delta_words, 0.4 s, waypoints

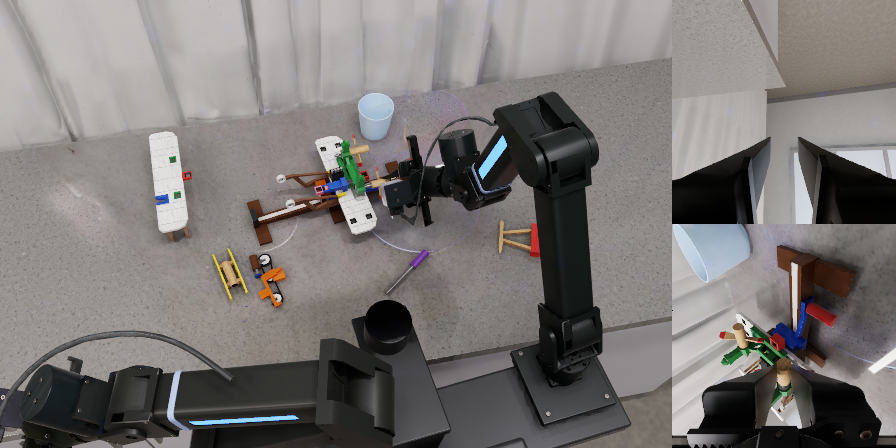R 101 1044 736, -70 59 41, 20 71 -67, 14. L -401 884 219, -76 65 2, -4 -1 -100, 22. Camera 1146, 0 85 52, 100 0 0

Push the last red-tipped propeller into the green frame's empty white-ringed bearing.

R left 11 up 1 near 5 ccw 1 tipleft 1 close 6 L right 0 tipaway 0 close 1
